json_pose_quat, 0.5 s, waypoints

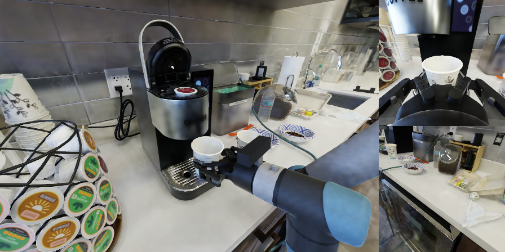R 598 383 114, 97 13 -21, 13 -99 0, 79. Camera 343 615 397, 73 -49 -47, -56 -83 0
{"arm": {"position": [0.598, 0.383, 0.114], "rotation": [0.041, -0.777, -0.054, -0.625], "gripper": 0.079}}

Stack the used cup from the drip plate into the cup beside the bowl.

{"arm": {"position": [0.597, 0.379, 0.138], "rotation": [0.041, -0.777, -0.053, -0.627]}}
